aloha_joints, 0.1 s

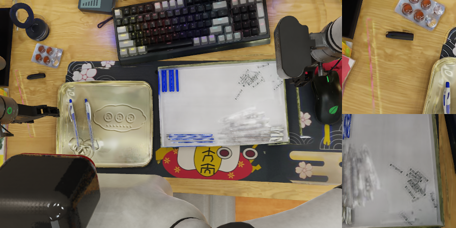R joints 27 65 -104 -75 -95 -90 95, 312 -360 89, -1 18 -98, 100 6 0, 60. L joints -35 -75 113 129 -74 -106 -85, 201 227 99, 0 0 -100, 22 -98 0, 62. Camera 141 -208 854, 8 16 -98, 1 -99 -16
[-0.612, -1.308, 1.979, 2.244, -1.297, -1.851, -1.476, 0.99, 0.474, 1.126, -1.809, -1.308, -1.665, -1.578, 1.665, 0.97]

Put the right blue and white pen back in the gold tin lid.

done
